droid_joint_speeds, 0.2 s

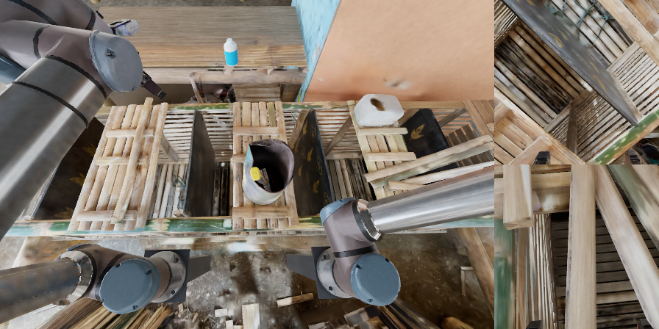R joints 11 -51 75 -92 -83 17, 276 -885 68, 4 37 -93, 99 -12 0, 74. L joints 77 -97 100 -108 -99 31, 512 280 353, 22 -22 -95, 71 71 0, 61. Camera 72 19 774, 41 -1 -91, -2 -100 1

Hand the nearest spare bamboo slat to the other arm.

[0.00, -0.01, 0.01, 0.00, 0.00, 0.00, 0.15, 0.00, 0.00, 0.00, 0.00, 0.00, 0.00, 0.30]
